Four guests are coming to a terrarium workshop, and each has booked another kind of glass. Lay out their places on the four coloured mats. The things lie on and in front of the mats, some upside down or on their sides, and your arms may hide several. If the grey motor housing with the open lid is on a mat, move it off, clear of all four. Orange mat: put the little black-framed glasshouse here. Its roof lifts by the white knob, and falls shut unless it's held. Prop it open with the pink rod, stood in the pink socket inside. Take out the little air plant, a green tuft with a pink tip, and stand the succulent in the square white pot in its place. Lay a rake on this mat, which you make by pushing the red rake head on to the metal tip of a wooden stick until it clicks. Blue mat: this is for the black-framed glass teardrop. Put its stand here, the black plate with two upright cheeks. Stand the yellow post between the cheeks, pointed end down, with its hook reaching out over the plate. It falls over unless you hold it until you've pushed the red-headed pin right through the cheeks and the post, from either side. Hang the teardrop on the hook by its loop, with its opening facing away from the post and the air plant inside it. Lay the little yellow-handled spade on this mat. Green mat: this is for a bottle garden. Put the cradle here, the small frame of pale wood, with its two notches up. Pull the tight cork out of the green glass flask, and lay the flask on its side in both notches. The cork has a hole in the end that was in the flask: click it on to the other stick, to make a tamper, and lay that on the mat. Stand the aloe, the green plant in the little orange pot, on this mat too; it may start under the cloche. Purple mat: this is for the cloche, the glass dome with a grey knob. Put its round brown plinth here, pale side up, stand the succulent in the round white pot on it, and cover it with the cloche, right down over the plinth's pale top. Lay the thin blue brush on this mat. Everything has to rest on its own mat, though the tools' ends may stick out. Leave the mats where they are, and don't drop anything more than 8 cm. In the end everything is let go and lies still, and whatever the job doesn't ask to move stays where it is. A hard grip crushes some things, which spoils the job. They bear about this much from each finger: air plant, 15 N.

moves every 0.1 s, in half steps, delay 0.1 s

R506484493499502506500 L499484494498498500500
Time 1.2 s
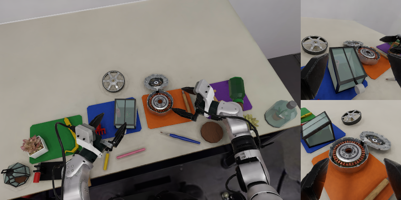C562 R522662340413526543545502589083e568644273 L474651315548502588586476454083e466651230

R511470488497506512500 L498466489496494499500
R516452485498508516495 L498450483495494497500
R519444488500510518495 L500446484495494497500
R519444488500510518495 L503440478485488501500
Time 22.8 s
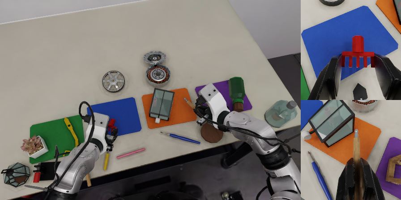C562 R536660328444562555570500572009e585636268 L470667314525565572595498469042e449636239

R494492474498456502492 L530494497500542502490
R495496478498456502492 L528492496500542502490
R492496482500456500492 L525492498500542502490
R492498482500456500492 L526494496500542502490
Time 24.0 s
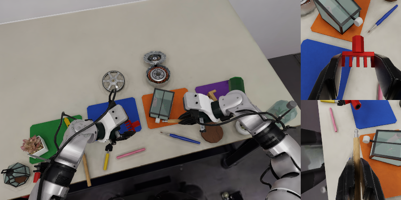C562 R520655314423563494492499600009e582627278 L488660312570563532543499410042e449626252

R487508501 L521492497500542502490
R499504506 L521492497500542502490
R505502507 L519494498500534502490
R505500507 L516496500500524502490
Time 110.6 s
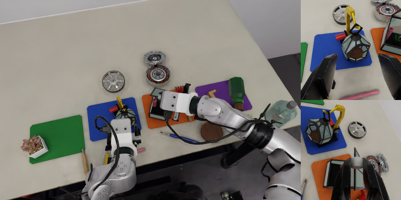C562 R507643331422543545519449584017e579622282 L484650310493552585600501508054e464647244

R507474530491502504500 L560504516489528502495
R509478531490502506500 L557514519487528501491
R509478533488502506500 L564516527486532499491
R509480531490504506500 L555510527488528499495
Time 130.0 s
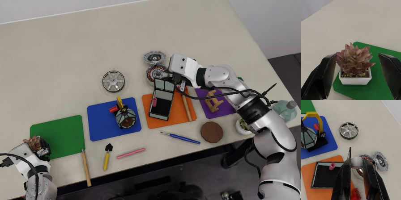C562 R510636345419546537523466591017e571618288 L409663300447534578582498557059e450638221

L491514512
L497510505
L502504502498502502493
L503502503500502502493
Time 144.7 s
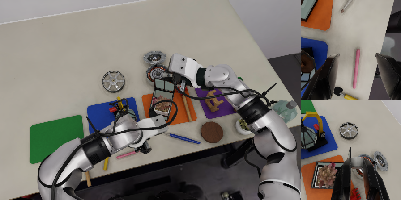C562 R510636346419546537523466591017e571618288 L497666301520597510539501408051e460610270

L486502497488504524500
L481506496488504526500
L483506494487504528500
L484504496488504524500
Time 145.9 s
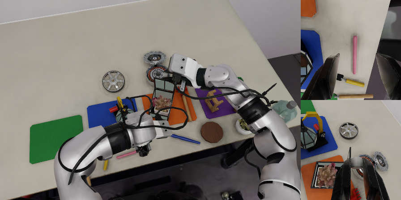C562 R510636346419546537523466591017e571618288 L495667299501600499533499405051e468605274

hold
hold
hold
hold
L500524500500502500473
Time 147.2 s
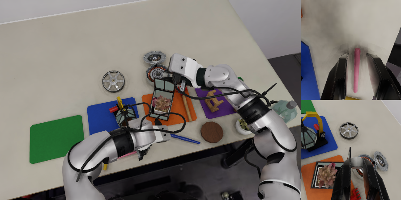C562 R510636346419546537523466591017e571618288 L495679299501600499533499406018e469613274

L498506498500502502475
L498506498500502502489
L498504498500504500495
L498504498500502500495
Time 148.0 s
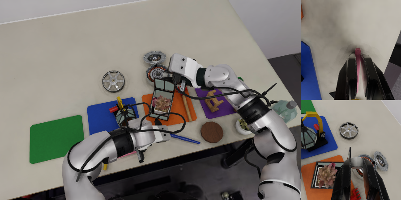C562 R510636346419546537523466591017e571618288 L495679299501600499532499405007e469612274

L500454498
L503462497
L506482493
L506494493
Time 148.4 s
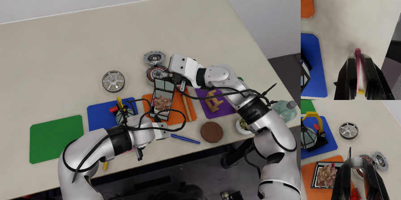C562 R510636346419546537523466591017e571618288 L494674300500600500532500405007e468609274

L505496497
L504496499
L504496499
L502496498
hold
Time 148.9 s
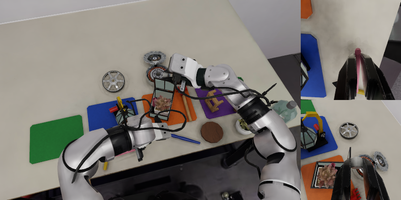C562 R510636346419546537523466591017e571618288 L494673300500600499532499405007e468609274

hold
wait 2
L505486507509492490494
L507472514519486480494
L512462519525482471494
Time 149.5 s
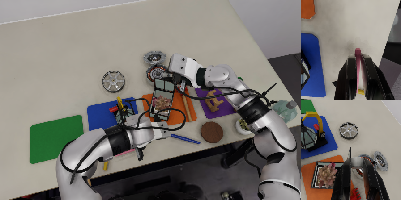C562 R510636346419546537523466591017e571618288 L494670301507600506538503408007e464610272

L518460521528482467494
L519458523528482465494
L519456525528482467494
L520452527530482468494
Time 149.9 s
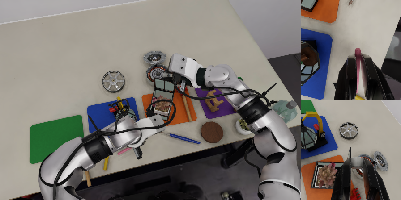C562 R510636346419546537523466591017e571618288 L496664304523595523550509414007e457612267

L522450530530482466494e470508471
L519450533530482466494e472508471
L519450533530482466494
L521454534530482466494
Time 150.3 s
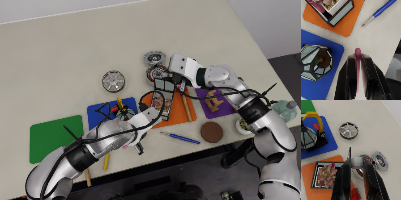C562 R510636346419546537523466591017e571618288 L498658309535585539560512421007e452614263

L518452539532480466494
L519452543532482466494
L516452545532480468494
L514456548532480468494
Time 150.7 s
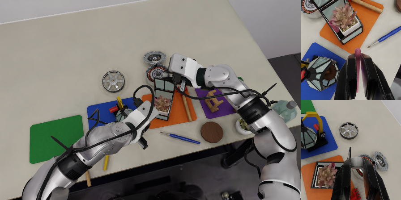C562 R510636346419546537523466591017e571618288 L501650316544567559573512432007e450619259

L512460548532480468494
L511464550534482469494
L504466552538482470494
L501472549537482472494
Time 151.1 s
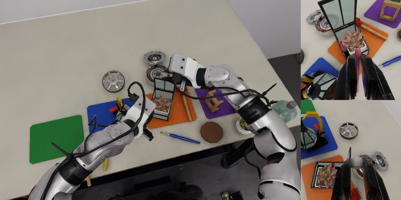C562 R510636346419546537523466591017e571618288 L503646322548550572580509440007e451625256

L499476547537482472494
L499478539534484475494
L496482534532486477494
L496486528527488480494
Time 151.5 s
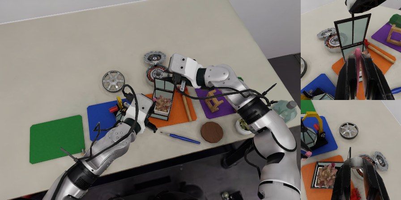C562 R510636346419546537523466591017e571618288 L503644330547525585587505451007e454633254

L499490522524490483494
L500492516522492485494
L501494515522492486494
L503496515520492486494
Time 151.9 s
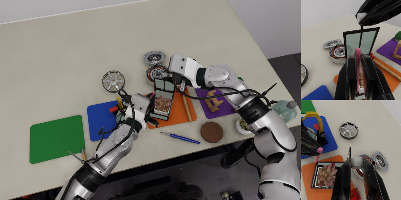C562 R510636346419546537523466591017e571618288 L503643333543510590590502456007e458638253

L504498517520494486494
L504500519515496489494
L504502519510498494494
L505504515
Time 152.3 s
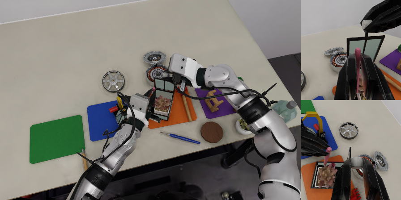C562 R510636346419546537523466591017e571618288 L504643337541502591591499459007e462640254

L506500510
L506498508
L508498510
L511498513
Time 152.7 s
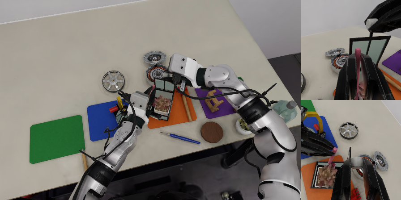C562 R510636346419546537523466591017e571618288 L504643339541501591591499459007e464640256

L509500512
L507500506
L506498501
L507496497
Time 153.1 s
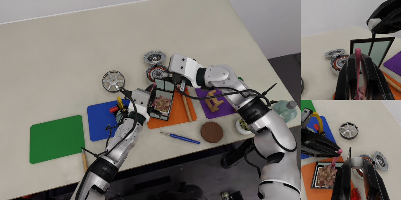C562 R510636346419546537523466591017e571618288 L504644341540501591591499460007e465640257

L507496497
L507496497
L507496497
L507496497
L505498497
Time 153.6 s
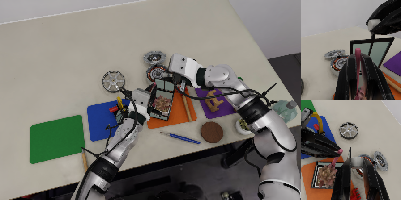C562 R510636346419546537523466591017e571618288 L504644341541501591591500459007e465640257

L505498497
L502498498
hold
hold
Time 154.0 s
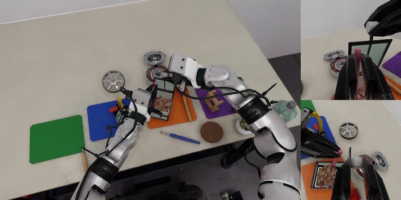C562 R510636346419546537523466591017e571618288 L505643341541500591591500459007e465640257

hold
L498504500
L498508502
L498506502
L498506502
L498508500
L498510500
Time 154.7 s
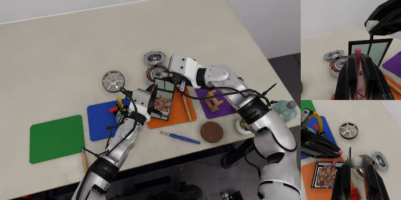C562 R510636346419546537523466591017e571618288 L505643341541500591591499459007e466640257

L498512500
L498512500
L498512502
L498512502
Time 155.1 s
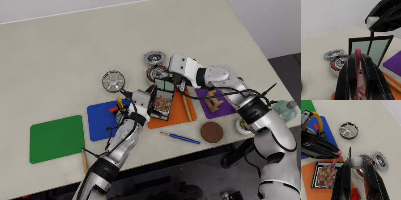C562 R510636346419546537523466591017e571618288 L505645341541500591591499459007e466641257

L500514500
L500512500
L500516500
L500520500
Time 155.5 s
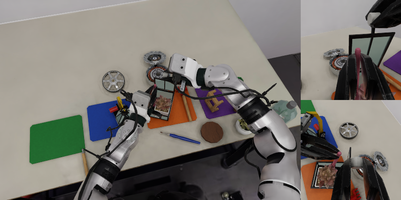C562 R510636346419546537523466591017e571618288 L505647341541500591591499459007e467641257

L498516500
L498516500
L500516500
L500516500
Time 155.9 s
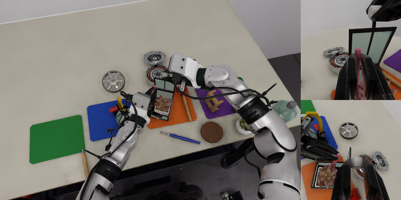C562 R510636346419546537523466591017e571618288 L505649341541500591591499459007e468642257

L500516500
L498512500
L498508500
L500506500
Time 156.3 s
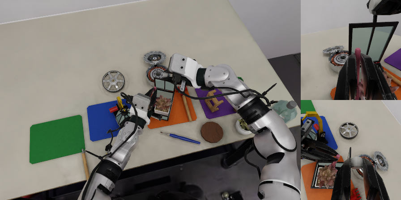C562 R510636346419546537523466591017e571618288 L505650341541499591591499459007e468642257

L500506500
L498504500
L498504498
hold
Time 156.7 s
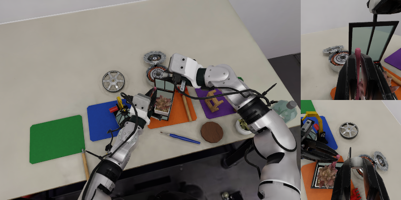C562 R510636346419546537523466591017e571618288 L505650341541500591591499459007e468642257

hold
L500502500500500500516
L500502500500500500516
L500502500500500500512
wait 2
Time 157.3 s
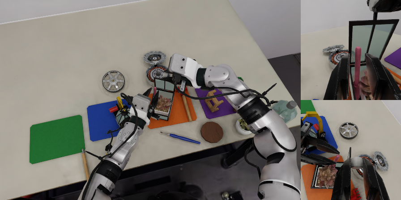C562 R510636346419546537523466591017e571618288 L505651341541500591591500459021e468642257

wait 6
L496484491
L492470482
L490458473
L494454472
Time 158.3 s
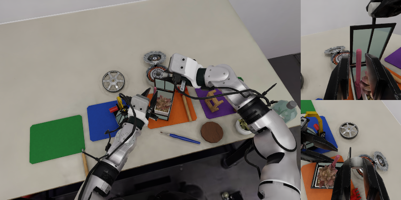C562 R510636346419546537523466591017e571618288 L503647338542500591591502458021e465641255

L490452471497498497500
L488450471497498497500
L482454469488492497500
L479458466480488497500
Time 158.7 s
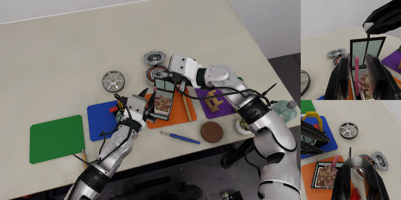C562 R510636346419546537523466591017e571618288 L500638333539503592592500461021e457638251

L469464454472484498511
L464466442467484499511
L470472450476488499506
L469490446476492499508
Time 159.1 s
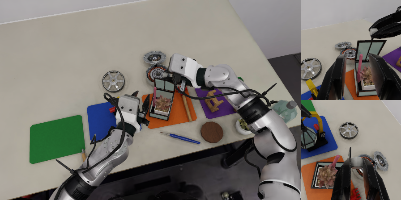C562 R510636346419546537523466591017e571618288 L494633325531518593595495470033e450633247

L460502440476492499507
L450504431471490500500
L456510431473492500508
L458518431473494500507
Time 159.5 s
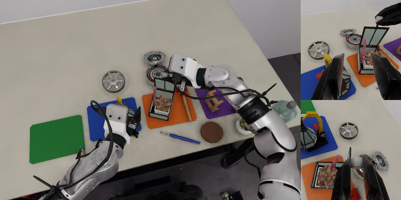C562 R510636346419546537523466591017e571618288 L487635315526532591597492475041e445628240

L456524431473494500500
L471510456484496498500e489484458
R499502496500500498500 L476514462486496499506e495488458
R498502489502500498500 L471524456484496500506
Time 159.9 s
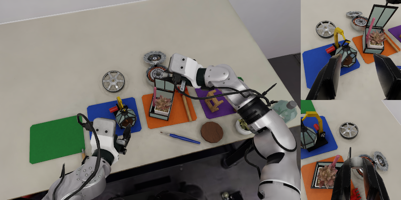C562 R510636346419546537523466591017e572618288 L482639306524543587597488480047e441622230

R497504485505500497500 L456540441476494505500
R496502489 L474520463487496501500
R496502489502500498500 L478520470493496503500
R497504487504500499500 L475534466491496504500
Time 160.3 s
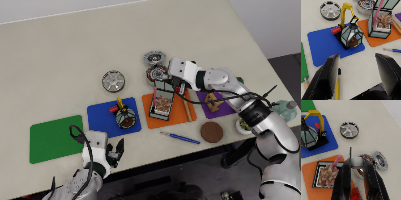C562 R510636344420546539522463590017e573618287 L476647296520554581598487484050e441619220

R493504484 L464554453486494507500
R496504489 L473528473494496507500
R496504489502500500500 L476530478498496510500
R495506487504500501500 L477544474497494512500
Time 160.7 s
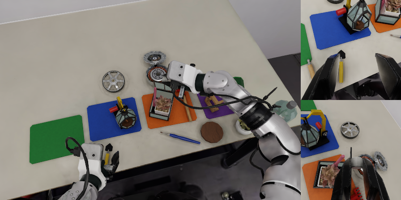C562 R509637342420546540522460589017e575619286 L472654290516559579599489488050e443619214

R495506485504500499500 L474562463493492511500
R496506489 L482546473494496509500
R496506489502500498500 L482540479496496509500
R496506491 L482540479496496509500
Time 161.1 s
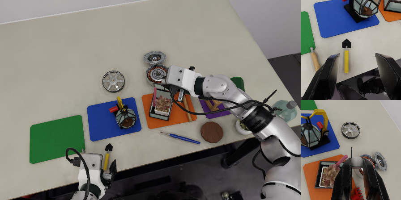C562 R509637340421545541522458588017e576619286 L469661286512561578599493491050e445621210

R496506491 L485542478496494507500
R497504493 L486536480496496507500
R497504493502500500500 L488530483497498505500
R497504493 L489528483495498505500
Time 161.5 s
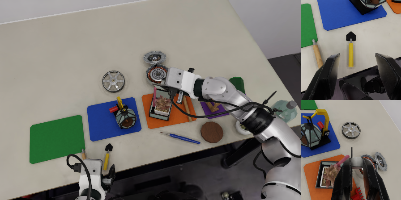C562 R509638339421545542522457588017e576620285 L467666284508562578600496493050e446623208

R497504493 L491524486495498505500
R497504493 L493522486495498503500
R497504493 L491522486495496503500
R499504496 L491522484495496503500
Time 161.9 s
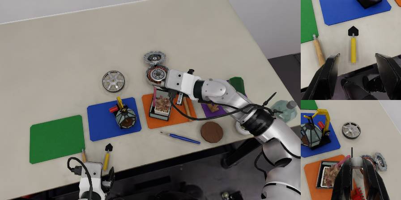C562 R508638339421544542522457587017e577620285 L467669283506562578600498494050e447624207

R499504496 L493518486495498503500
R499504496 L494512488
R499504496500500500518 L496510491
R498502498500500500518 L498508491
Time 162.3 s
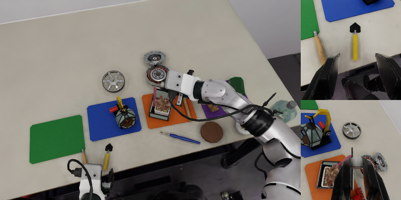C562 R508638338420544542522456587028e577620285 L466670282505563578600499494050e448624206

R502504500500500498511 L498508491
R504506501 L498508491
R504506501 L497506493
R503504503 L497504495
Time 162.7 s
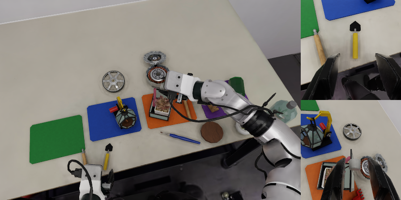C562 R508638338420544542522456587034e577620285 L466671282505563577600498495050e448624206

L499502496
L498502498
hold
hold
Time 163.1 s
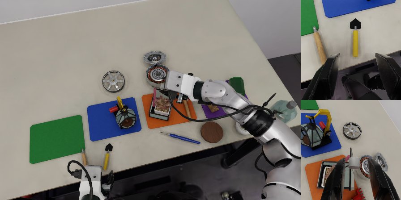C562 R508638338421544542522456587034e577620285 L466671281505564577600499495050e448625207

hold
R508488494 L500514518500502500476
R517478488 L498530534500504500476
R526466483 L502542537498504500486
R525460481 L502546529494502501500
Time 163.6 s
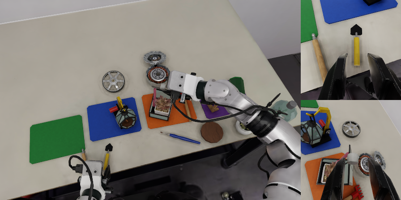C562 R511636337421545543521455587034e579618284 L466674287506562578600499493027e448628210

R518472486 L503532515
R504486491 L502524511
R499496496 L504520511
L504512511
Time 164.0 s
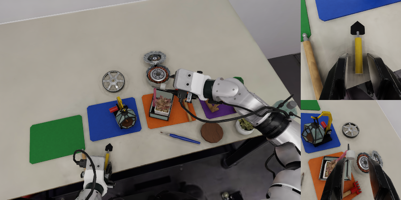C562 R513632336421545542521455587034e582616283 L466678290506564577600499493027e449632213

L503506505
L502504498500502500474
L502504498500502500474
L504504499498502500487
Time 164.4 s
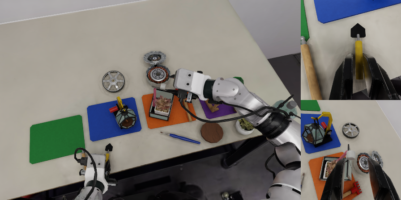C562 R513632335421544542521456587034e582616283 L466679291506563577600500493009e449634214

L502504498498500498492
L503504497498500498492
L502502498498500500492
L502496498
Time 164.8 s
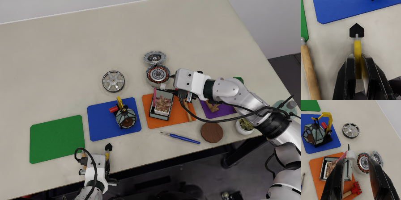C562 R513632335421544542521456587034e582616283 L466679291506563577600500492009e449633214

L500490498
L502482498
L500476500
L502474502
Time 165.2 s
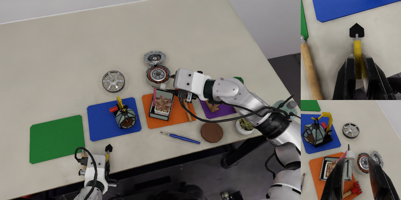C562 R513632335421544542521456587034e582616283 L466678289506566575600500492009e448632215

L501470506
L500472508
L501472506
L501476506
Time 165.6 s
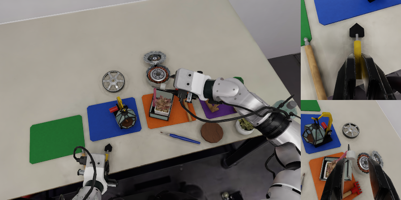C562 R513632335421544542521456587034e582616283 L466675289506566575600500492009e447631214

L501482506
L498486508
L498488508
L499488506
